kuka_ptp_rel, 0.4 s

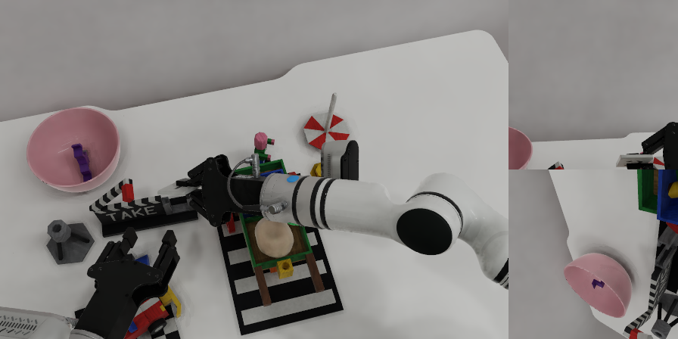R joints 27 117 -120 -77 56 26 105, 427 82 175, 51 73 -45, -77 16 -62, 5. L joints 22 -92 130 114 27 -3 -67, 342 137 223, 81 -47 -34, -40 -88 26, 46. Camera 111 68 804, 45 -11 -89, -25 -97 0

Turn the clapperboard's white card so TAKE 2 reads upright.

R: GRIP(0.0)
L: PTP_REL {A1 -7.84, A2 -4.56, A3 -0.34, A4 -5.55, A5 -1.18, A6 -2.55, A7 -1.19}
L: GRIP(46.6)
